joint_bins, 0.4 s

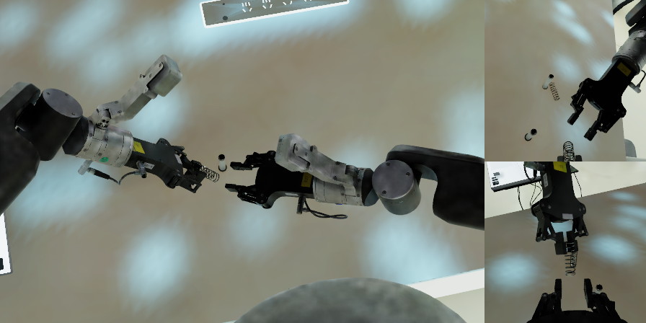R joints 70 55 -106 -104 64 -7 7, 414 -2 130, 36 85 -38, 92 -39 1, 30. L joints -95 36 120 -75 -80 23 -54, 433 66 142, -15 -70 -69, -90 -20 40, 16. Camera 114 48 1079, 32 -6 -94, -19 -98 0

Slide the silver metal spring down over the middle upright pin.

103 138 121 105 125 123 52 113 106 101 129 122 130 173 159 0
